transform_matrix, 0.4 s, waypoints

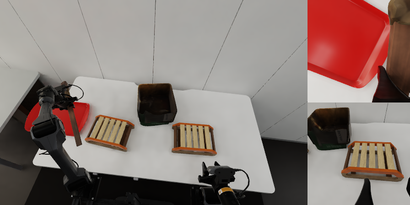R 109 -280 273, 85 12 -51, 12 -99 -3, 50. L 395 496 173, 24 -1 -97, 45 -89 12, 27. Camera -87 -25 1022, 56 2 -83, 9 -100 3
right matrix: 0.507 0.116 0.854 0.109 0.030 -0.993 0.117 -0.280 0.861 -0.034 -0.507 0.273; gripper: 0.050
left matrix: 0.863 0.447 0.235 0.395 0.463 -0.886 -0.013 0.496 0.203 0.121 -0.972 0.173; gripper: 0.027

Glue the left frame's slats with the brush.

left matrix: 0.596 0.685 0.419 0.438 0.795 -0.577 -0.188 0.401 0.113 0.445 -0.888 0.220; gripper: 0.000
